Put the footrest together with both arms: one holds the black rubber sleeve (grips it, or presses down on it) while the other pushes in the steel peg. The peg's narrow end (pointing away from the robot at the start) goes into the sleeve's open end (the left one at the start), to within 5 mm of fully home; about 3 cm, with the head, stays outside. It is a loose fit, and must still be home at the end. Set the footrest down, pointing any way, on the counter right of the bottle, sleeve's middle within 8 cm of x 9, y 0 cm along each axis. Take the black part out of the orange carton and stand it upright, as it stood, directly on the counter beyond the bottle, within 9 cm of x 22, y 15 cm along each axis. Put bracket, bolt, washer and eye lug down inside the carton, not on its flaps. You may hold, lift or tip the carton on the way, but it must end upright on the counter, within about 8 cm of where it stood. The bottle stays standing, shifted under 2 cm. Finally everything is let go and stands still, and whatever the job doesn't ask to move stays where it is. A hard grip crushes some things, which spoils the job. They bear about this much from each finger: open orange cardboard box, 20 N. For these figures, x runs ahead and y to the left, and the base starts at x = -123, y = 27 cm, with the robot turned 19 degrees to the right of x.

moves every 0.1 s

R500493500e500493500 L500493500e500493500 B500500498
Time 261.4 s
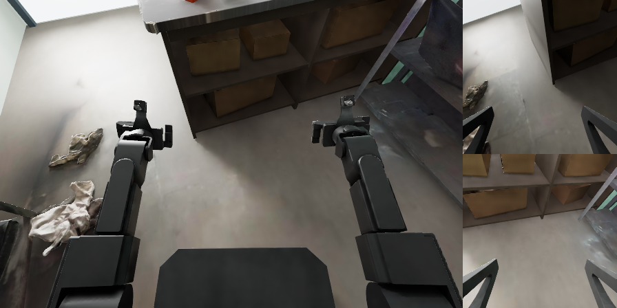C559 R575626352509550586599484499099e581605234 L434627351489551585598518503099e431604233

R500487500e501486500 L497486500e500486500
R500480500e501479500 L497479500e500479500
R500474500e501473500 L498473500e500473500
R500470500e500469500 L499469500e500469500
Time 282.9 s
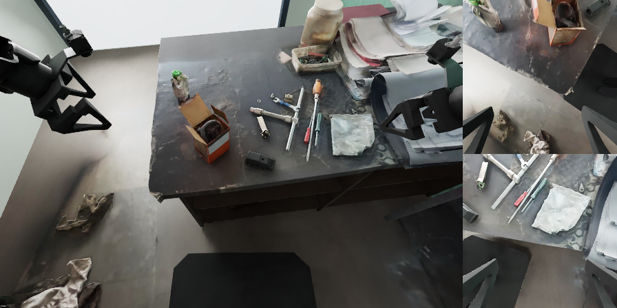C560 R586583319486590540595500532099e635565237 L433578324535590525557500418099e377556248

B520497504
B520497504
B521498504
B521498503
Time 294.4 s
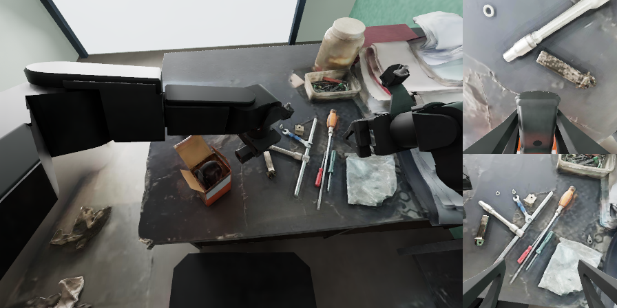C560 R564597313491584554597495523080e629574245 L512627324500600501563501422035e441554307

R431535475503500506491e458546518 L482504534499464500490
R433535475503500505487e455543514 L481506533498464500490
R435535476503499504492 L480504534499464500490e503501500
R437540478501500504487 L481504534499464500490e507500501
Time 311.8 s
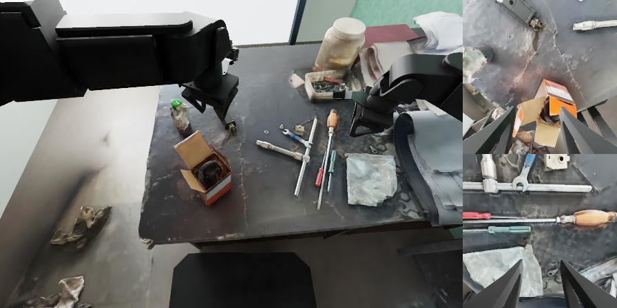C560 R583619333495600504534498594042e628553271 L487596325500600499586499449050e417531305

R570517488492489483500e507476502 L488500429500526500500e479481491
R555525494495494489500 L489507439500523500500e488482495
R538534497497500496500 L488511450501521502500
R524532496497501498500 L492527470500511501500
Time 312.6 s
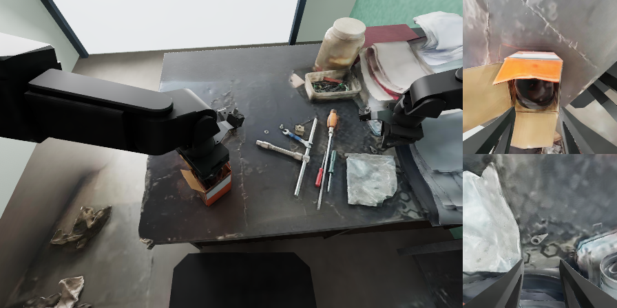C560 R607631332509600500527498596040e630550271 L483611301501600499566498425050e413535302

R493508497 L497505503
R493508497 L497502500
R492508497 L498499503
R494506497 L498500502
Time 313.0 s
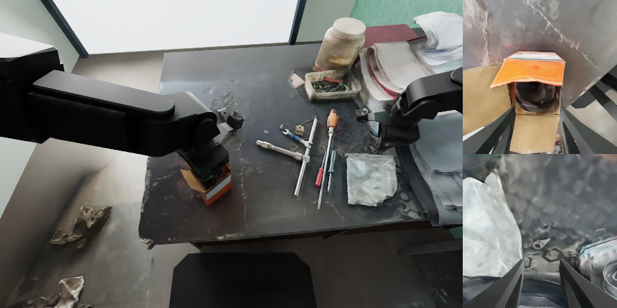C560 R605632331508600499526499596040e629551271 L483612301501600499566499425050e413535302

R498503498 L498500502
L499500502
L500499502
hold
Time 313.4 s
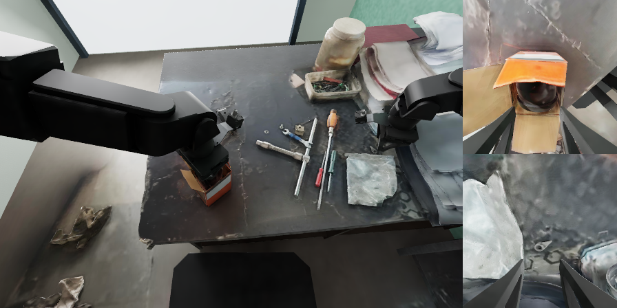C560 R605633331508600498526499596040e629551272 L483612301500600499566499425050e413535302

hold
hold
L500502501
L501505502501498500500
L501507502500497500500
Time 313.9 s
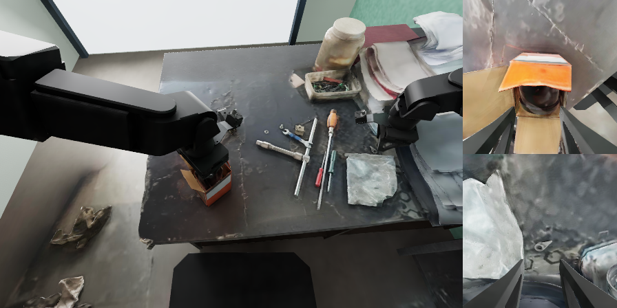C560 R605633331508600498526499597040e629551272 L483613303500600500568500427050e414535303

L502508500499497500500
L501508499
L503507499499498499500
L502508499
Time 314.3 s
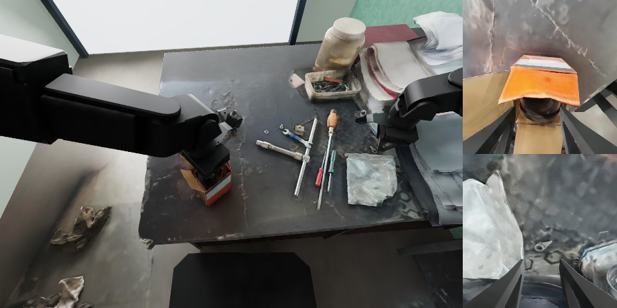C560 R605633331508600498526499597040e629551272 L483615303500600500570500429050e415537303

L502507498
L501506498
L502507499
L501506497
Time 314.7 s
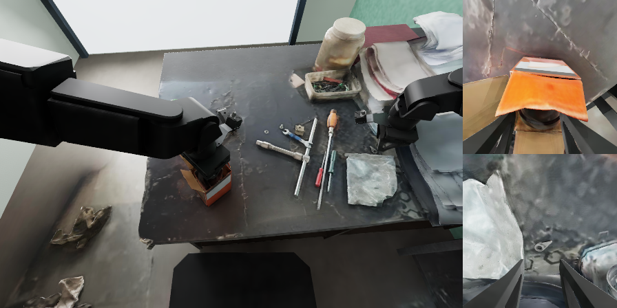C560 R605633331508600498526499597040e629551272 L483617304500600500571500429050e415538303

L501507497
L500508497
L500507497500500500506
L499504497500499501506
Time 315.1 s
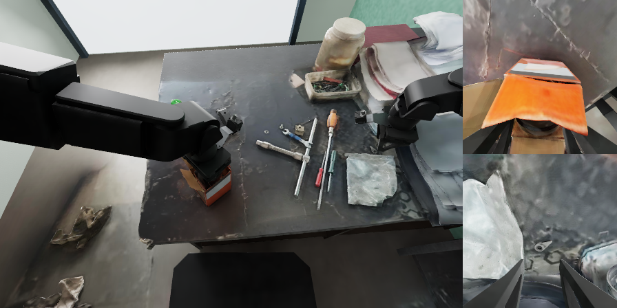C560 R605633331508600498526499597040e629551272 L483619304500600500571500429053e415539303

L500502497
L500502497
L500502497
L500502497
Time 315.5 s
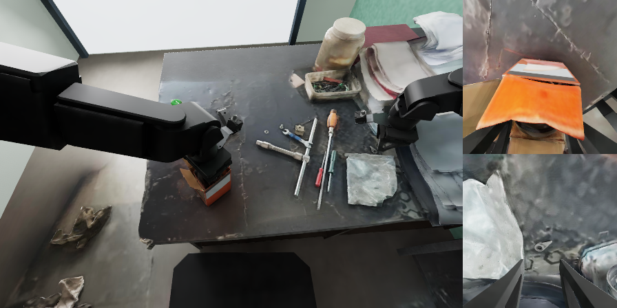C560 R605633331508600498526499597040e629551272 L484619304500600501571501430055e416540303

L500504497
L500506498
L499506499
L499507501
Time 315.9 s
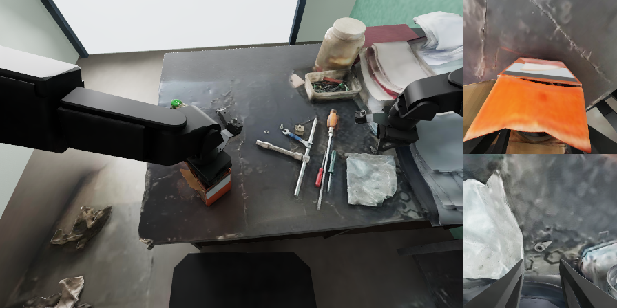C560 R605633331508600498526499597040e629551272 L484621303500600500571500430055e416541303

L499508501
L499508501
L500500500500500500500
L500500500
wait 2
R501502500498503497500
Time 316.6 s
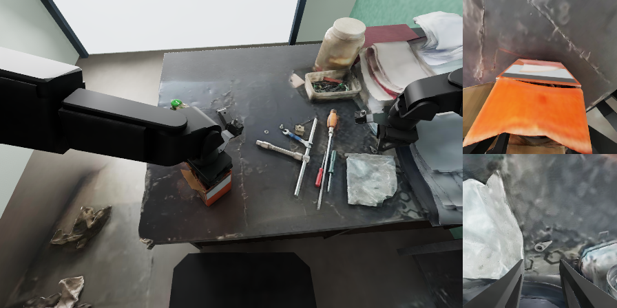C560 R606633331509600498527500596040e628551272 L484621303500600500570500429055e416541303

R503504499497506493500
R503509499495510489490 L500500500500500500460
R505511498494513486490 L500500500500500500460
R502513498496509491495 L500500500500500500460
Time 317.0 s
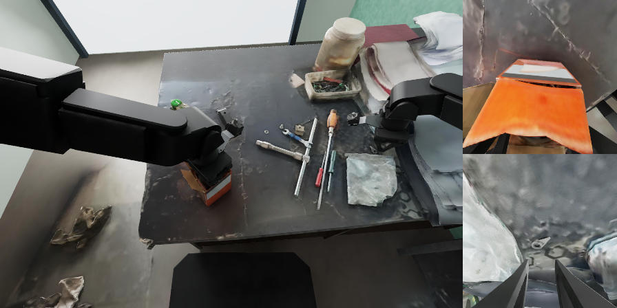C560 R607637331525596489540500592030e625554275 L484621303500600500570500429054e416541303

R499511498498504497500 L500500500500500500460
R503505498 L500500500500500500460
R503501500e499495504
Re500494503
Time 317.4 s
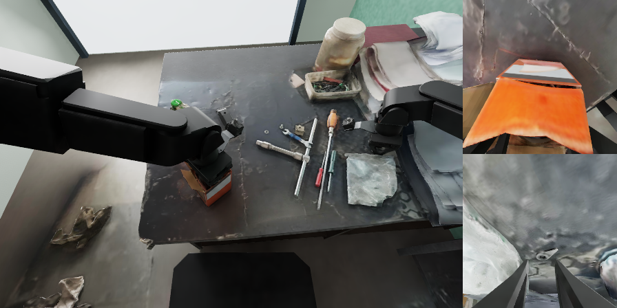C560 R607641329527595486542501591030e623556276 L484621303500600500570500429054e416541303

R502496502
R502492506
R502493505
R501494504
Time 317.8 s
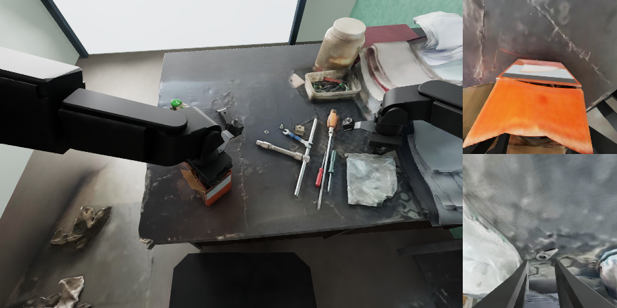C560 R607640330527595487542501591030e623555277 L484621303500600500570500429054e416541303

R502496502
R501497501
R501498500
R501498501
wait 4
R502502499
R503504500
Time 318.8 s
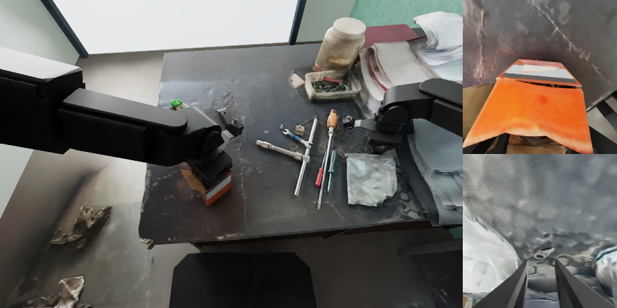C560 R607640330526596488543500590030e623555277 L484621303501600500570500429054e416541303

R503507499
R502509499
R500510498
R498511498e495500506
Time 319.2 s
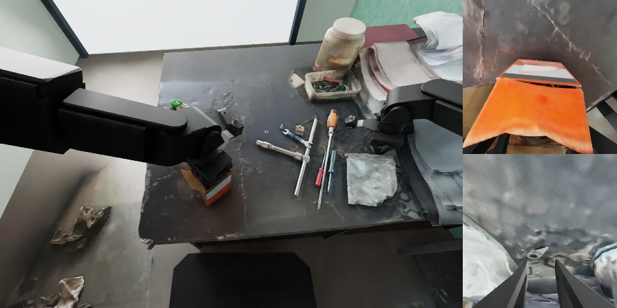C560 R609641331526596488544499590030e623555277 L484621303501600500570500429054e416541303

R495512497e494500507
R500500500500500500500 B500500500
R500500500
hold
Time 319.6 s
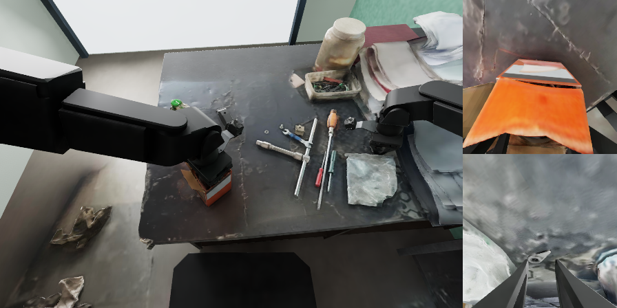C560 R609642331526596488544500590030e623554278 L484621303501600500570500429054e416541303

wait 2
R498500500
R497499501
R495499501
R493500501
R494501501
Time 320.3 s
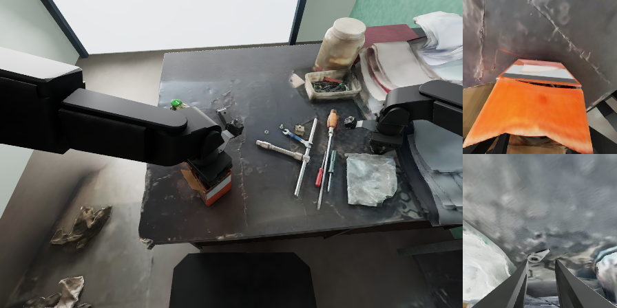C560 R609641331526596488545499589030e623554278 L484621303501600500570500429054e416541303

R494503501
R493504500
R494504500
R493504500
R494504500e496498505
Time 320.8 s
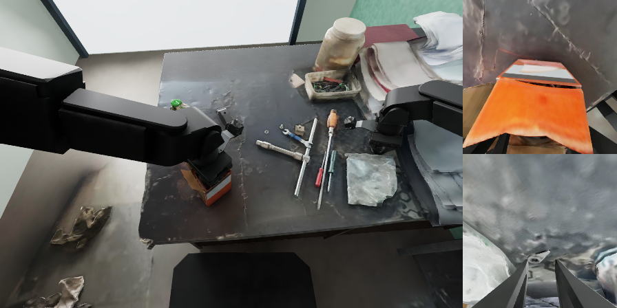C560 R609642331526596488545499589030e623554278 L484621303501600500570500429054e416541303

R494504500e497498505
R500500500500500500500
hold
R500499499
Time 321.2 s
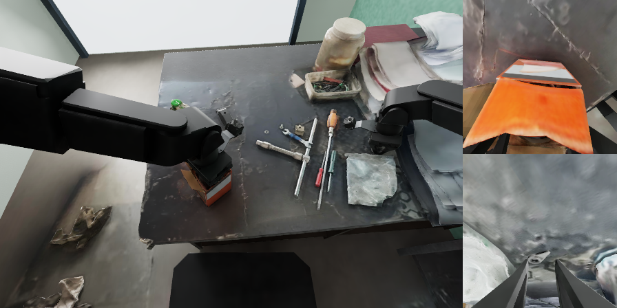C560 R609642331526596488544499590030e623553279 L484621303501600500570500429054e416541303

hold
hold
hold
R497499499
R495499500
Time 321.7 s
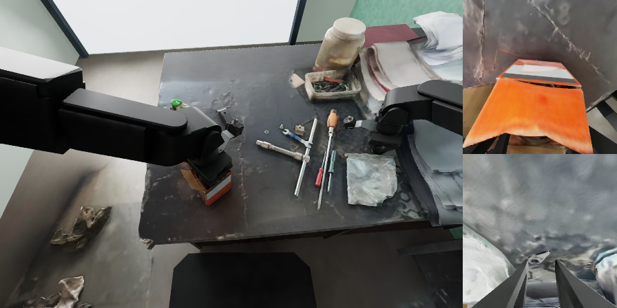C560 R609642331526596488545499589030e623553279 L484621303501600500570500429054e416541303

R495500500
R494501500
R494501500
R495501499
R496501499
R496501499
R496500499
R496500500
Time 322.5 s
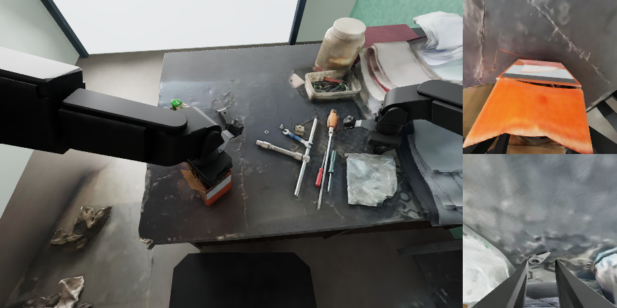C560 R609642331526596488545499589030e623553279 L484621303501600500570500429054e416541303

R497500500
R498500500
R498500500
R498500500
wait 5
R500502500500500500495
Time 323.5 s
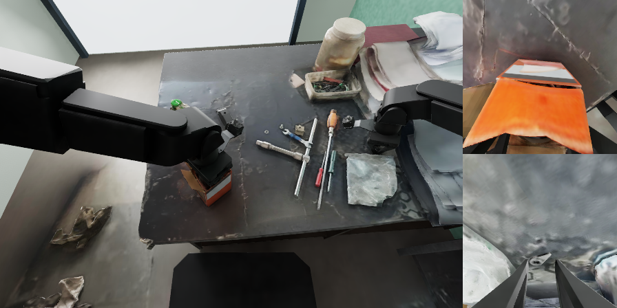C560 R608642332526596488545499589029e622553279 L484621303501600500570500429054e416541303

R500504500500500500495
R500504499500500499492
R501503499499500499492
R501503499499500500492
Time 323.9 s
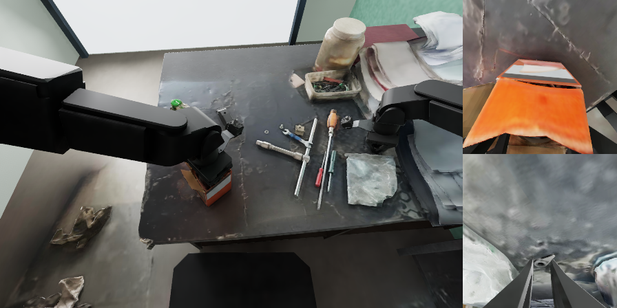C560 R607642332526596489544499590019e622553279 L484621303501600500570500429054e416541303

R502503499500501500492
R503503499500501499492
R503503500500501499495
R503503499500501499495
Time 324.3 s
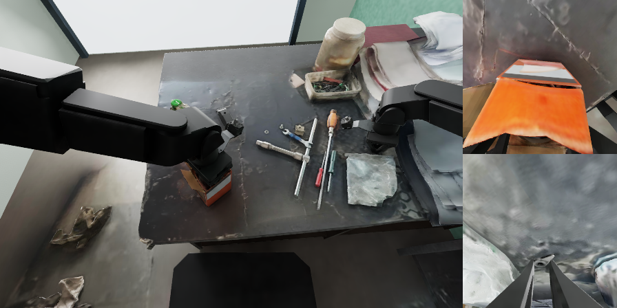C560 R607642332526596488543499590017e622553279 L484621303501600500570500429054e416541303

R503503500500501499506
R502503499
R502503499
R503503499
R502503499
R500497499 L499493500
R498490499 L499486500
R492478499500495503500 L500470500
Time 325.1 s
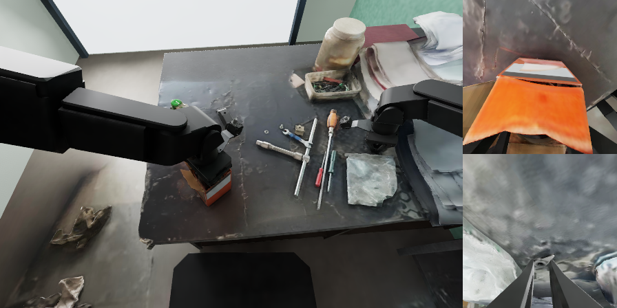C560 R605641331526596488542500591017e623552279 L483620302499600499571500429054e416540303

R489467500502490506500 L502454500
R489451502504482510500 L505438501502502497490
R487441503505475514500 L505430502502501497490
R484441505505475514500 L503431501502501497490
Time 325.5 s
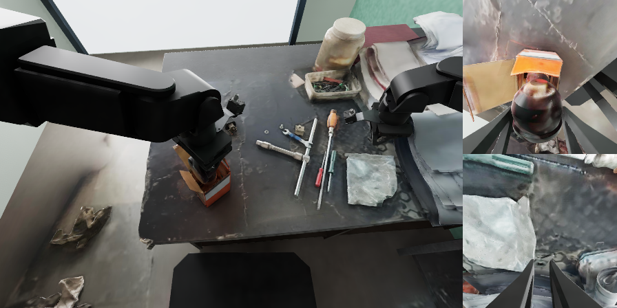C560 R596625329512599495512504599017e627545276 L484600302498600498571500429054e414528304

R484445505505477513500 L503435501503502497490
R491461503504485509500 L501452500503502498490e495459495
R500473504504492504500 L501466500503501498490e497463496
R506486502502497501500 L499480500
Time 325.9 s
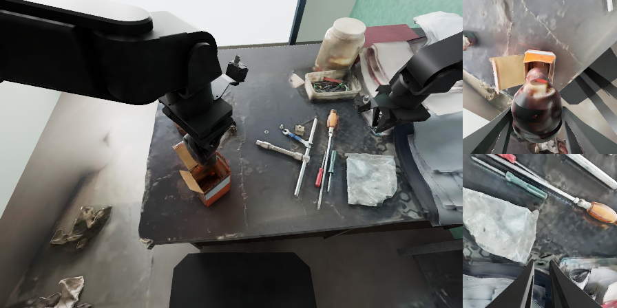C560 R590613330501600498490502599017e630540275 L485585304500600500571500430054e413515303

R507491503 L499492496
R508493502 L499496495
R508493502 L499495495
R508493503 L499495496
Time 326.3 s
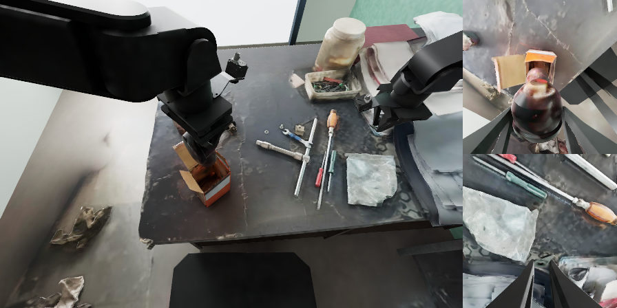C560 R591612330501600499490501599017e630540275 L484584304500600501571501430054e413514303

R507494502 L500495495
R504497501 L500496497
R502499500 L500496499
L499497500
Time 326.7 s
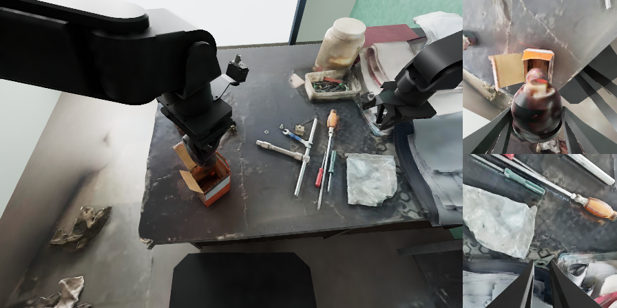C560 R592611330501600500491500600017e630539275 L485584303500600500570501429054e413514303

L499497500
L499498500
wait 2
L499493505
L498488508
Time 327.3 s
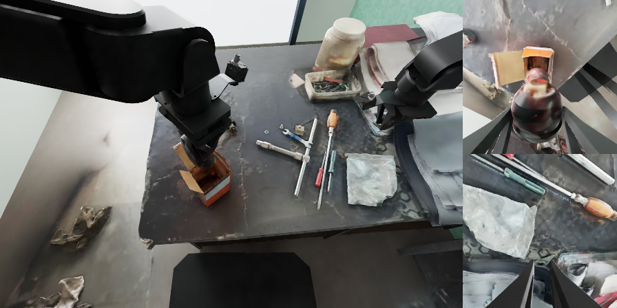C560 R592611330501600500491500600017e630539274 L484583302499600499569500428054e413512302

L496481527
L494479542501497499490e493472491
L488485563502492499490e496474492
L483493576504491501490
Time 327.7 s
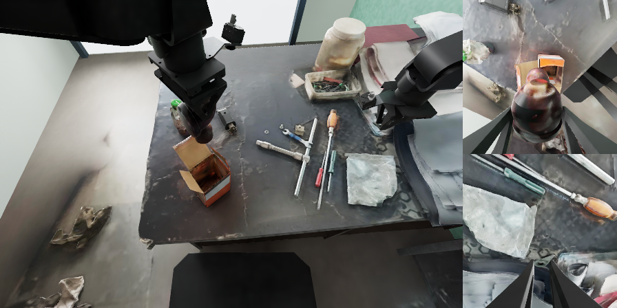C560 R592611330501600500491500600017e630539274 L482576317501600500568499427054e411504299

L480503577501488501490
L480505576500489501490
L481504576500490501490
L482504576501490501490e526499514
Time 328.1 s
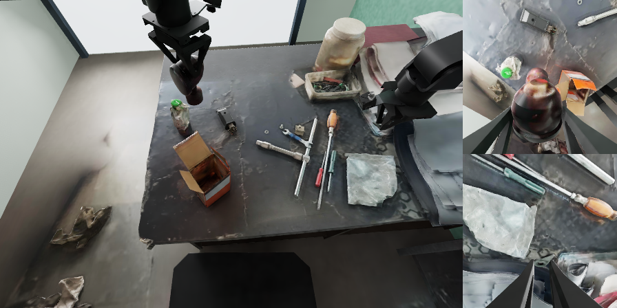C560 R592611330501600500491500600017e630539274 L475576344502600499575498434054e413505301

L484505575501491501490e533500517
L481504575501491503490
L483516564501491501490
L486533549501491501490
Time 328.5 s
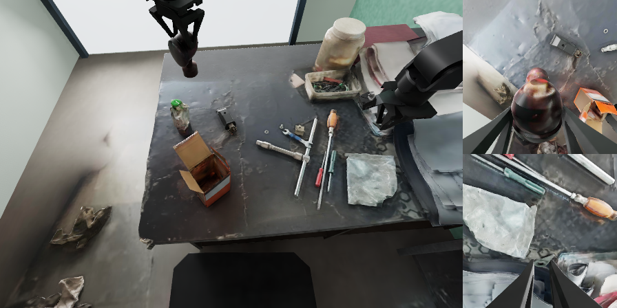C560 R592611330501600500491500600017e630539274 L469579368501600500579499439054e425508307

L490551526499494501490
L495555514500497501490
L496557507
L497558505
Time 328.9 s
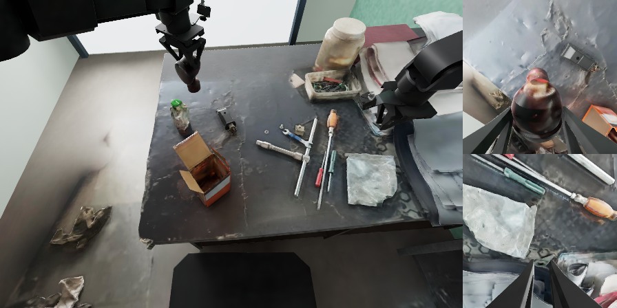C560 R592611330501600500491500600017e630539274 L468599374502600500581499441054e432520310

L498554505
L498550505
L496537505
L496526503500498503490
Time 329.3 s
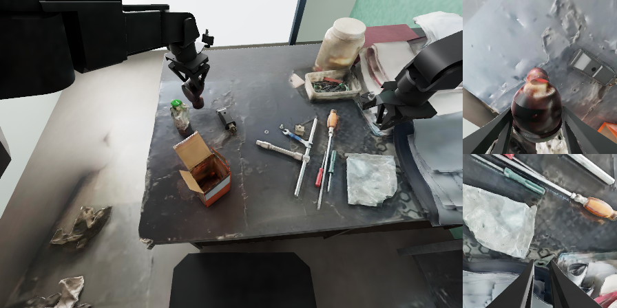C560 R592611330501600500491500600017e630539274 L468616374502600499581498442054e438531312

L497518503
L499514503
L500510501
L499509499
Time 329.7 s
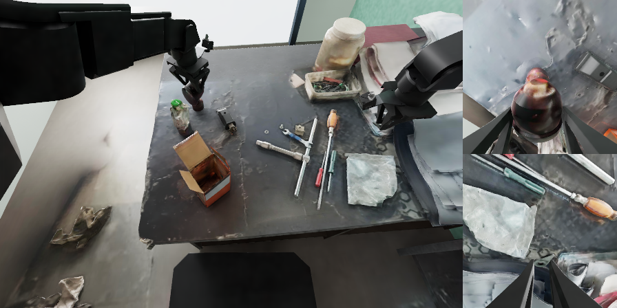C560 R592611330501600500491500600017e630539274 L468619375501600499582499442054e440533312

L499506500
L499504501
L500504500
L501505500
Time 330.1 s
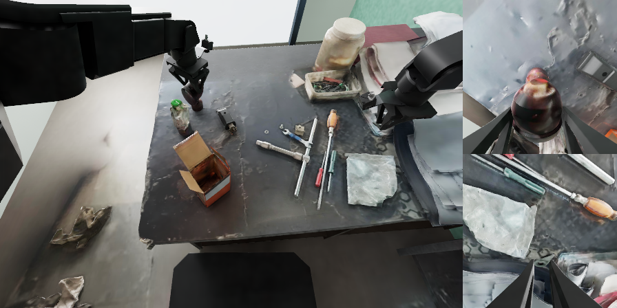C560 R592611330501600500491500600017e630539274 L467620375500600500582500442054e441534312

L502504499
L500502500
hold
hold
